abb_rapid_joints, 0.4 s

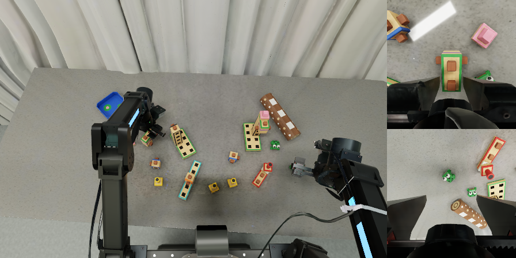R joints -19 72 46 -46 0 0, 246 -334 193, 28 -8 -96, 32 95 1, 79. L joints -3 146 110 -55 0 33, 465 229 46, -2 1 -100, 58 81 0, 39. Camera 55 30 936, 43 1 -90, -1 -100 -2
T_ROB_R: MoveAbsJ [-18.6,72.3,46.4,-46.1,0.1,0.1], vmax, fine, tool0;
T_ROB_R: g_MoveTo 79.2;
T_ROB_L: MoveAbsJ [-2.9,145.9,109.6,-54.7,0.3,32.6], vmax, fine, tool0;
T_ROB_L: g_MoveTo 39.1;

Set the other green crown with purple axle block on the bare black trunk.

T_ROB_L: MoveAbsJ [-2.9,145.8,109.1,-54.4,0.1,32.7], vmax, fine, tool0;
T_ROB_L: g_MoveTo 0.0;
